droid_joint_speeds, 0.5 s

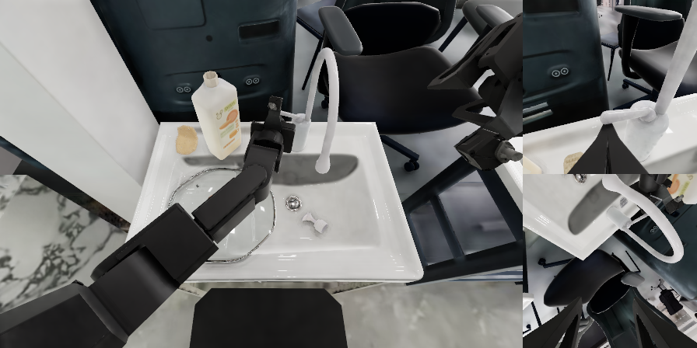R joints -110 61 100 -133 -33 58 49, 453 -213 364, 58 15 -80, 46 75 48, 49. L joints 22 -3 -47 78 18 30 -15, 650 -17 119, 94 -25 -25, -25 -97 0, 0. Torso joints 34. Base. Camera 217 26 568, 51 0 -86, 0 -100 0

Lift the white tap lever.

[0.00, 0.00, 0.00, 0.00, 0.00, 0.00, 0.00, 0.50, 0.09, 0.05, 0.00, -0.08, 0.02, 0.00, -0.10, 1.00, 0.000, 0.000, 0.000, 0.000]
